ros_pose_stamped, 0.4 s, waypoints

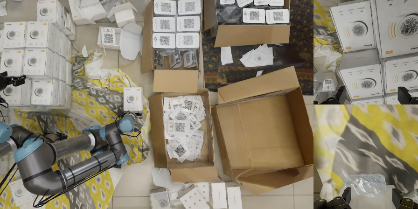R 305 -303 73, 25 6 -97, -19 98 1, 73. L 375 263 441, 49 1 -87, 1 100 2, 88. Camera 250 -476 1529, 10 2 -100, 18 -98 0
right_pose: {position: {x: 0.3046, y: -0.3026, z: 0.0731}, orientation: {x: -0.095, y: 0.987, z: 0.017, w: 0.127}}
right_gripper: {position: 0.0728}
left_pose: {position: {x: 0.3750, y: 0.2630, z: 0.4408}, orientation: {x: 0.005, y: 0.968, z: 0.007, w: 0.251}}
left_gripper: {position: 0.0876}

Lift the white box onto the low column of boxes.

right_pose: {position: {x: 0.3124, y: -0.3081, z: 0.1005}, orientation: {x: -0.037, y: 0.992, z: 0.022, w: 0.118}}
right_gripper: {position: 0.0733}
